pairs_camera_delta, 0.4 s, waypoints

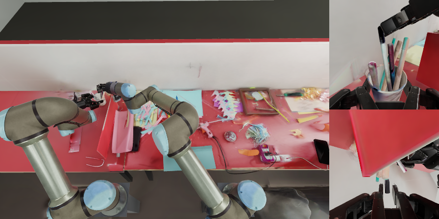R -423 -153 1139, -77 -16 62, -61 46 -64, 21. L -453 -78 1213, 68 -32 67, 68 62 -39, 67. Camera 1041, -1 -53 -85

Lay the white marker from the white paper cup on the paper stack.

R: position x=-8 y=+0 z=+9 rotation rx=-0.1 ry=+0.1 rz=+0.0 grip=-20 | L: position x=+0 y=+0 z=+0 rotation rx=+0.1 ry=+0.0 rz=+0.1 grip=-40
